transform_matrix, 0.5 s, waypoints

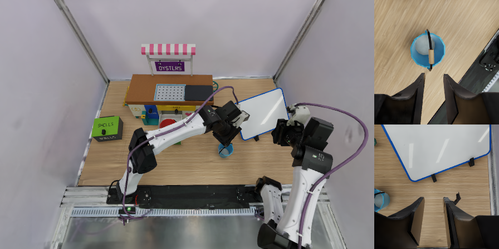R 207 -351 234, 82 -1 -57, -1 -100 1, 31. L 205 -151 158, 11 -51 -85, -81 -54 23, 26. Camera -116 13 863, 51 2 -86, -1 -100 -2
right matrix: 0.572 -0.005 0.820 0.207 0.006 -1.000 -0.010 -0.351 0.820 0.011 -0.572 0.234; gripper: 0.031
left matrix: 0.576 -0.810 0.107 0.205 -0.665 -0.541 -0.515 -0.151 0.475 0.225 -0.851 0.158; gripper: 0.026

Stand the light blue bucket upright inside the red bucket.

right matrix: 0.572 -0.004 0.820 0.207 0.006 -1.000 -0.009 -0.351 0.820 0.010 -0.572 0.234
left matrix: 0.568 -0.818 0.090 0.204 -0.662 -0.520 -0.540 -0.156 0.488 0.247 -0.837 0.158; gripper: 0.027
